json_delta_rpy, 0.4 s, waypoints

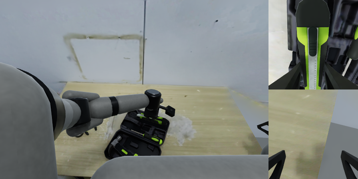R 360 -536 147, 57 9 -82, 17 -99 1, 89. L 458 -21 74, 0 1 -100, -96 29 0, 35. Base. Camera 65 59 699, 69 1 -72, 0 -100 -2

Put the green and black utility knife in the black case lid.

{"left": {"position": {"x": -0.7, "y": 0.2, "z": -4.2}, "rotation": {"roll": 0.2, "pitch": 0.1, "yaw": 0.2}, "grip": 0.00}, "base": {"forward": -0.1, "left": 0.2, "turn_left": 0.0}}
